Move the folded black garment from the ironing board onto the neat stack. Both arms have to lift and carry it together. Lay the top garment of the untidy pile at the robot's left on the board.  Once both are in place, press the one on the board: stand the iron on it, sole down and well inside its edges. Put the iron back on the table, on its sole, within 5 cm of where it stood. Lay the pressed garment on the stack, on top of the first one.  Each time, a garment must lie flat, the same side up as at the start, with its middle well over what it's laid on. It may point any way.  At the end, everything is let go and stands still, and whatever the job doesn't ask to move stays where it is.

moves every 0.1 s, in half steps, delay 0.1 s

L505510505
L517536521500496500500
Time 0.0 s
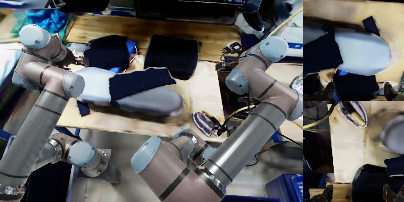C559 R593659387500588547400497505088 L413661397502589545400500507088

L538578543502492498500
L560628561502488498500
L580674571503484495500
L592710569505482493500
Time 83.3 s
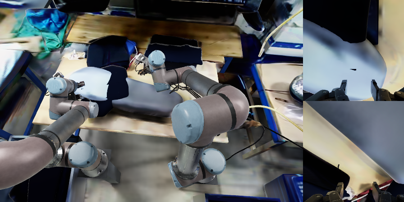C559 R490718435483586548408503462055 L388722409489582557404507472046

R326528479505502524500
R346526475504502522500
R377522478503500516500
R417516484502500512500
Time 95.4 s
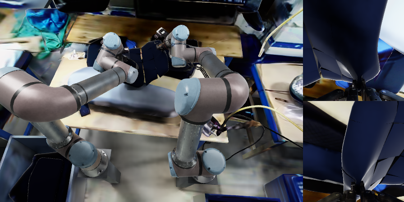C559 R523702472479582554404493473009 L454701461496581558402508483009

R537502523 L532502526
R538502525 L534504528
R540502524500502500492 L537504529
R540504526 L539504531500502500492
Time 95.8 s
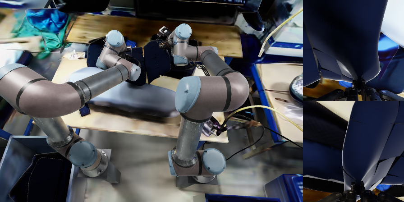C559 R527702475479582554404493474009 L458701463497582558402508484009

R542504526 L539504533
R542504526500504500492 L539504533
R535502521 L532504526
R535504521 L532504526500502500492
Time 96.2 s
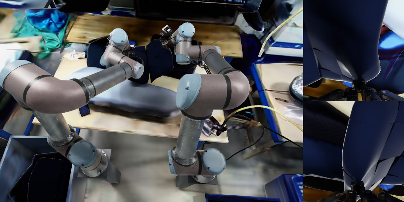C559 R532702478480582554403493475009 L463702467497582558402508484009

R535504523 L532506526
R538504525 L534506528
R538504527 L537506529500504502492
R540506526498502500492 L537506531
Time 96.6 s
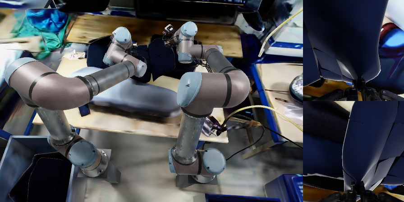C559 R536702481480581555403493475009 L467702471498581558401508485009

R540506526 L537506531
R540506526 L537506533
R535504521 L532506526
R535506521500502500492 L532508526
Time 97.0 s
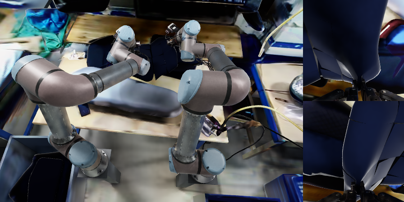C559 R540703483481582554403493476009 L471702474498581558401507486009

R535506521 L532508526498502500492
R537508523 L534508528
R538508527 L537510529
R540508526500502500492 L539510531
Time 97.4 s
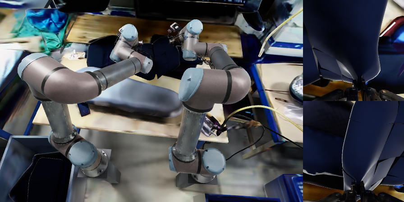C559 R544703486481582555403493477009 L475703477498581558401507487009

R541508528 L539510531500502500492
R540508526 L539510531
R535506521 L532508526
R535508521500502500492 L532510526
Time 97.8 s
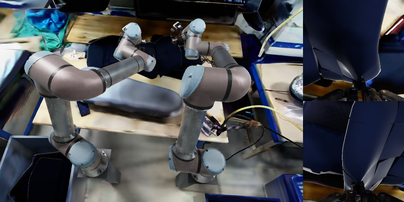C559 R549704489481582555403493477009 L480704481499581558401507487009

R535508523 L532510526500502500492
R538510525 L534510528
R538510525500504500492 L535512530
R540510526 L537512529498504500492
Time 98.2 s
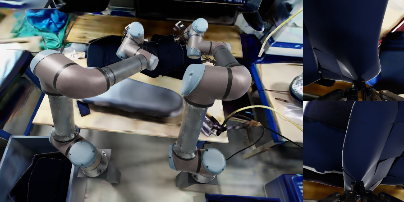C559 R552705492482581555403493478009 L483705484499581558401507488009

R540510526 L537512531
R540510526 L539512531
R533510522 L532512526
R533510522 L533512524
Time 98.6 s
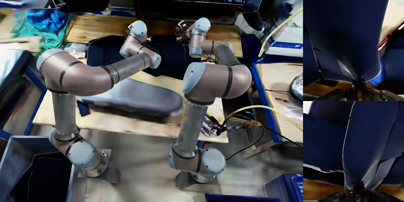C559 R557706495482581555402493479009 L488706488500582558401507489009

R535510521 L534512526
R537510523498502500492 L534512528
R540510524 L537512529500502500492
R540510526 L537512529
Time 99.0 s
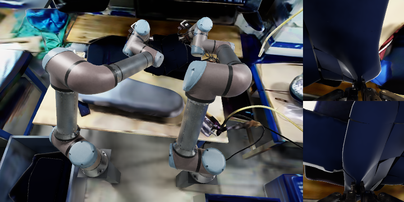C559 R561707497482581555402493480009 L491707491500582558401507490009

R540512526 L537514529
R540512526500502500492 L539514531
R533510522 L532512524
R533510522 L532512526500502500492
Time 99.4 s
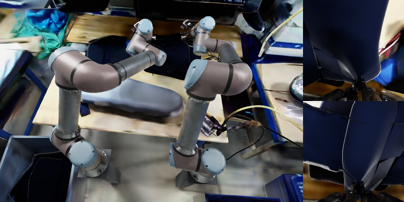C559 R566708501483582555402493480009 L496708495500582558401507490009

R535510521 L532512526
R537512523500502500492 L534514528
R538512525 L537514529
R540512526 L537514529500504500492
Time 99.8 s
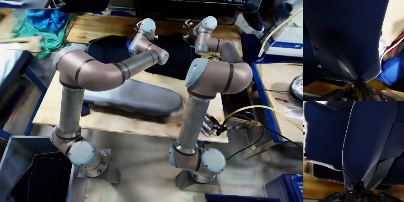C559 R569709503483581555402493481009 L500709497501581558401508491009

R540512526 L537514529
R540512526500502500492 L537516529
R533512522 L532514524
R531518520 L529520523
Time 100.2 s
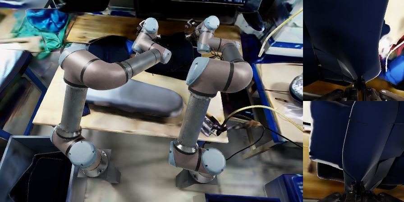C559 R574711506484581556402493481009 L504710501502581558401508492009

R528524519 L527526521
R528530519 L526532519
R530534518 L526536519
R530536518 L526540519
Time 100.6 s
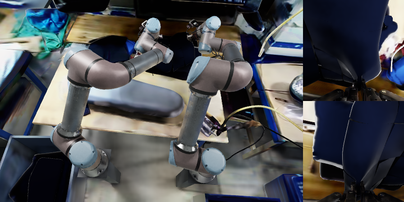C559 R577713508484581556402493482009 L507713503502581558401508492009

R530538518500502500492 L527540521
R528536519 L524540519
R526540515 L515542515
R523542512 L508544511
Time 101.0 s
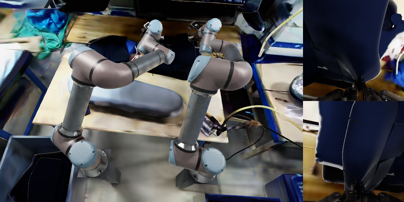C559 R580717511484581556402493482009 L510717506502581558401508492009

R520546508 L502548508
R517548505 L497550505
R515550503 L492552502
R515552501 L490554500
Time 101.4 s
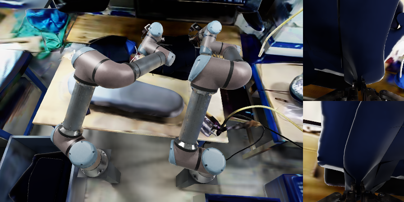C559 R582722512484581556402493483009 L511722507502581558401508492009

R515552501 L488554500
R513542501 L490546500
R513544501 L490546500
R512544500 L488548500
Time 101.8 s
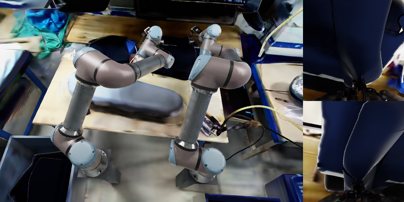C559 R584728512484581556402493483009 L510727507502581558401508492009

R512548500 L486550501
R512550500 L485554499
R510542498 L485544499
R508542498 L487542499
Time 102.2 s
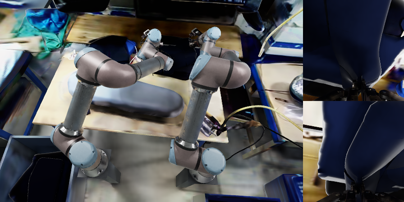C559 R585732512484581556402493483009 L509732507502581558401508492009

R508540498 L487542499
R506532499 L490534500
R504524497 L492526500
R502510498498500500537 L494510499498502500537
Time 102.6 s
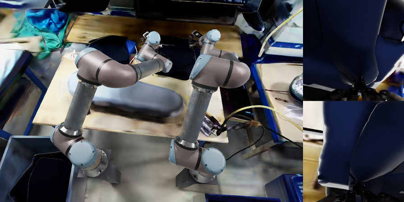C559 R586736513485581556402493483010 L508736507502581558401508492009

R502498498498500500537 L496498499498502500537
R500484498498500500540 L496484499498502500540
R500472498498500500540 L498472498498500502540
R500458500500500500540 L498458500500500500540
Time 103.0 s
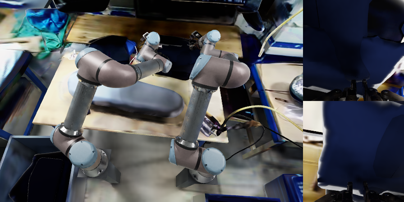C559 R587737512484582555402493483036 L508736506502582558401507493029

R501450494500500500540 L497452495500500500540
R501452485500500500539 L497454486500500500540
R499454478500500500539 L498454480500500500539
R501456473500500500529 L499456474500500500537
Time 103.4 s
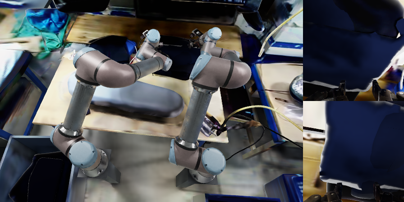C559 R586732512484582556402493483067 L508732506502582558401507493056

R500458469500500500514 L498460470500500500527
R500458469 L497460468500500500512
R500460469 L498462470
R501458473 L496460472
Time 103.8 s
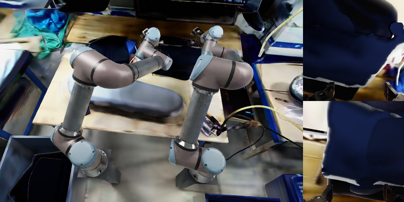C559 R586726508484582556402493483088 L508726503502582558401507493088

R501456475 L497458476
R501454477 L498456478
R502452479 L498454480
R500452482 L498454482
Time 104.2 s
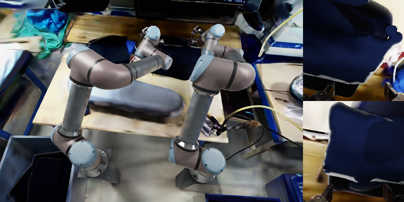C559 R586722506484582556402493483088 L507722500502581558401508493088

R501464485 L499466486
R500474490 L498476490
R501486494 L498488492
R501492496 L499494496
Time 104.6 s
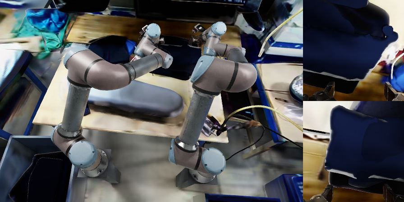C559 R586718504484582556402493483088 L507717499502581558401508493088

R502496498
R502496498
hold
hold
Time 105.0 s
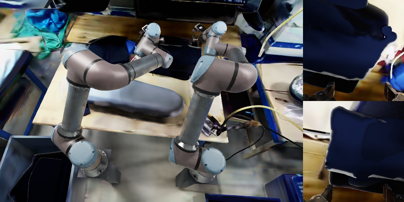C559 R586717504484582556402493483088 L507716498502582558401507493088

hold
hold
hold
hold
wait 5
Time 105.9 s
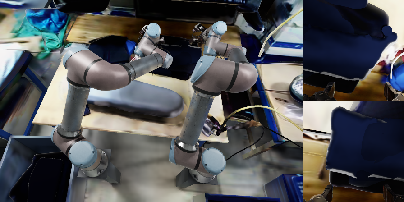C559 R586717503484582556402493483088 L507717498502582558401507493088

hold
hold
hold
hold
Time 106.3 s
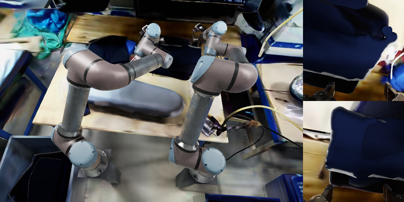C559 R586717504484582556402493483088 L507717498502582558401507493088

done
